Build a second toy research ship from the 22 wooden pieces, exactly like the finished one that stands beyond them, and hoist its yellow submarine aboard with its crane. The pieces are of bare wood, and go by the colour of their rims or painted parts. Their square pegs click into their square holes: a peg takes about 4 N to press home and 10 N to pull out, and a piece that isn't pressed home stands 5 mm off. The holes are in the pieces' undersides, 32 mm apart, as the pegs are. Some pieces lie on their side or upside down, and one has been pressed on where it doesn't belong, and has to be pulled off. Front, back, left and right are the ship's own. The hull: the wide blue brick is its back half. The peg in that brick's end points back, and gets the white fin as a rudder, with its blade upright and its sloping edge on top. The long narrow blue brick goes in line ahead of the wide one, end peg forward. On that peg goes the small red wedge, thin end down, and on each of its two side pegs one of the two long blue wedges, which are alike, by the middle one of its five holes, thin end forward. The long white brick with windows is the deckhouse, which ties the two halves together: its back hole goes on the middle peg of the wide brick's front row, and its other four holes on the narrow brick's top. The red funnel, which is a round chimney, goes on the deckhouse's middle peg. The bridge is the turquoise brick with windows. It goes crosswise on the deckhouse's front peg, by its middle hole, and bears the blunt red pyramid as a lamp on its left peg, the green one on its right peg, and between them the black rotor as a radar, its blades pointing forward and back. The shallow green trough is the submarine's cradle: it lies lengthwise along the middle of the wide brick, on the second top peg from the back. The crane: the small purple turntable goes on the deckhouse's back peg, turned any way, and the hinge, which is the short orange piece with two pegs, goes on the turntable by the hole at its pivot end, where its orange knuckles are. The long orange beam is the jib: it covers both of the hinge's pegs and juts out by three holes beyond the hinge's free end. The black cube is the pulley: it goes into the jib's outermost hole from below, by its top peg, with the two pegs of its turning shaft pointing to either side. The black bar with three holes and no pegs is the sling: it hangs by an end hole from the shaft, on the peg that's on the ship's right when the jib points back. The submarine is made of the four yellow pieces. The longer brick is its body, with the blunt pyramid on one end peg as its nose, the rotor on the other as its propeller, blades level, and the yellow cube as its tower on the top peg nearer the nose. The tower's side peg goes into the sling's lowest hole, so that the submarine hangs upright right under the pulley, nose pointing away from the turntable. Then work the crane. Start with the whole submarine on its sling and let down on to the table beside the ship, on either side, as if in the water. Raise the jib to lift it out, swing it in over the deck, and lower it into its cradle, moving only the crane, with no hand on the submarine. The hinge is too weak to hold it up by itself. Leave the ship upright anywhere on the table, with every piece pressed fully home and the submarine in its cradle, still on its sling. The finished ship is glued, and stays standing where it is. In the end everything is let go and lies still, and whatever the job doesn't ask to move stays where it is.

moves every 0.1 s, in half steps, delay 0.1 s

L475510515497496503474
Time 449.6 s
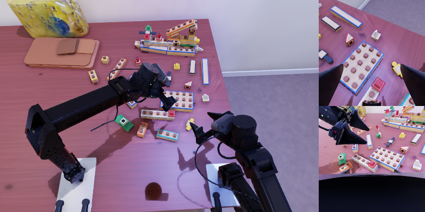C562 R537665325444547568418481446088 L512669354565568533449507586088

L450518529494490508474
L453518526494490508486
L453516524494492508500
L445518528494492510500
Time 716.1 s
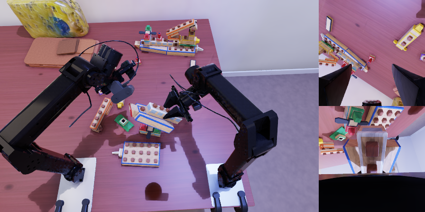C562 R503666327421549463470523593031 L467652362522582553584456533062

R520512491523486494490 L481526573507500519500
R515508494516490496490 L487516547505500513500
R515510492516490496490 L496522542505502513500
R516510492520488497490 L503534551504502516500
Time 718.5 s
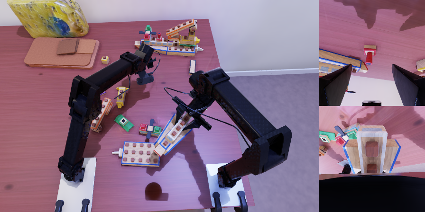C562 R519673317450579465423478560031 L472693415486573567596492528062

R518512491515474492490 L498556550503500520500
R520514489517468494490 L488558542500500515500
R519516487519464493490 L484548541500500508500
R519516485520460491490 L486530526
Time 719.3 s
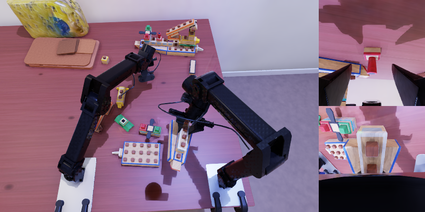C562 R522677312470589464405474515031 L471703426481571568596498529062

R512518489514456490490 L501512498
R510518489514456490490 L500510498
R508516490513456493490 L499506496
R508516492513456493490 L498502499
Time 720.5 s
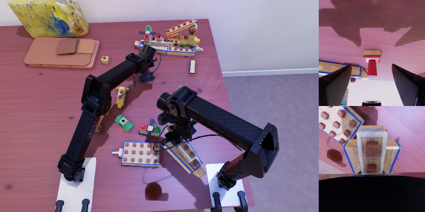C562 R520684304504596471423484438031 L471704425481571567596500528062

R500514500513456493490
R500516498510454491490
R500516498510454491490
R500516502512454491490
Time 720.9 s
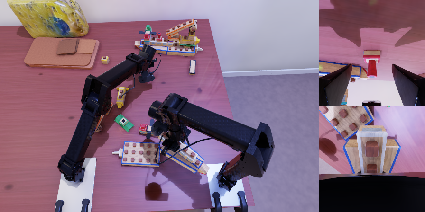C562 R518686302514597478447489416031 L471705425481571567596500528062

R501516504512454491490
R501518504512454491490
R500520506512456491490
R500520508512456491490
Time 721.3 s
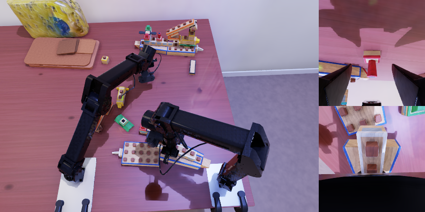C562 R517689300521597487472493404031 L471705425480571567596500528062

R502522510512454489490
R503528512512466491490
R501530514510478491490
R502522516509488494490
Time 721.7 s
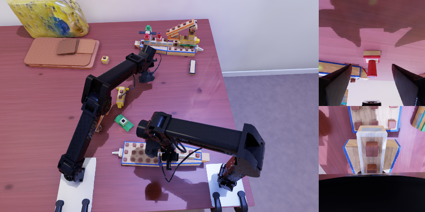C562 R516693299525597494492496400031 L471705425480571567596500528062

R502520516509494496490
R503518514507496496490
R503518514507496496490
R503518514507498496490
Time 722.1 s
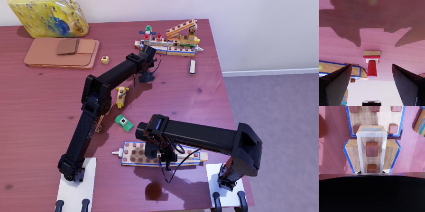C562 R515696299525597495494497400031 L471705425480571567596500528062

R503518512507498494490
R503518512507498494490
R505514513507498496490
R507508513507498496490
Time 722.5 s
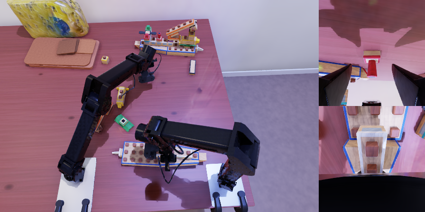C562 R514699299525597495494496400031 L471705425480571567596500528062

R507502513507498494490
R507502513507498494490
R507502511507498494490
R507500511507498496490
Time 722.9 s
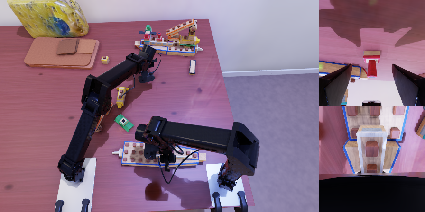C562 R514700300526597495494497400031 L471705425480571567596500528062

R506500509507498496490
R505500505
R503500503
hold
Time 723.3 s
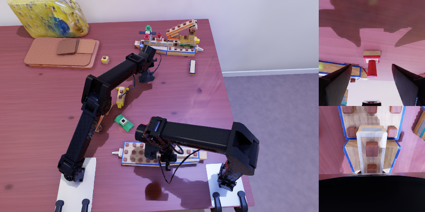C562 R515700301527596498495500400031 L471705425480571567596500528062

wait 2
R498502500 L495512514
R496504501 L492526527
R496508501 L488532534
R496508501 L490526535
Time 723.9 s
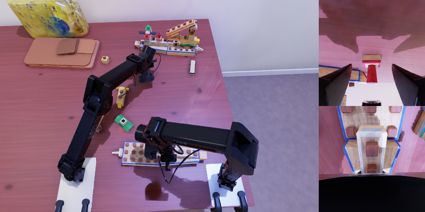C562 R515700301528596498495500400031 L469710429479572567596501529062

R496510501 L497516528
R496510501 L499512521
R496510501 L501504512
R496510501 L501498506
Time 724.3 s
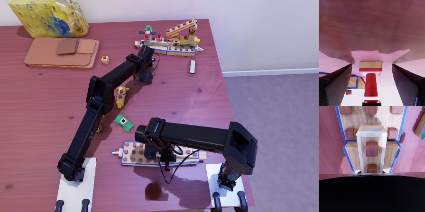C562 R515702301528596499495500400031 L468713433480571567596500529062

R496514501
R496520501
R494526501 L502498501502502500460
R490532501499500504490 L502498501502502500460
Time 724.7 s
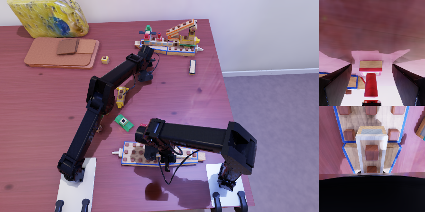C562 R515703301528596499495500400031 L469713433480571568596500528048

R488538501 L502498501500500500460
R484542502 L500498498500500500470
R484540502 L500498500500500498470
R484540502 L500498500501500498470
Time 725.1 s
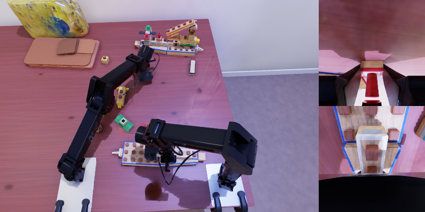C562 R515703301528596499495501400031 L469713433480571568596500528031

R486532501
R488526503
R488522503
R490518502
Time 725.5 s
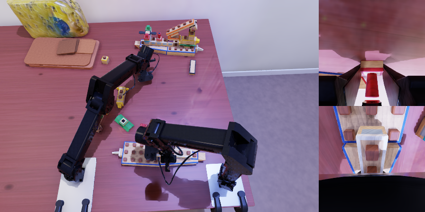C562 R515703301528596499495501400031 L469713433480571568596500528031

R492514502499498502490
R495510503
R497510503
R496510501
R496510501
R496510501
R496510501
R496510501
R496510501
R496510501
R496510501
R496510501
R496510501
R496510501
R496510501
R496510501
R498496500499500496490
R500480502499500494490
R500472500500498492490
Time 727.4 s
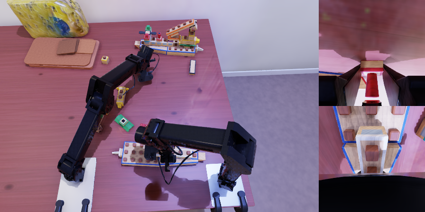C562 R515702301529596498496500400031 L469713433481571568596499528031

R502468500499498490490
R502486500499500494490
R502500500
R501508498
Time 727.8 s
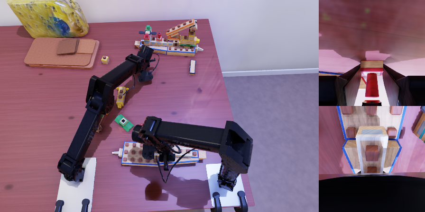C562 R514699301533595498496500400031 L469713433481571568596499528031

R500510498
R500506498
hold
hold
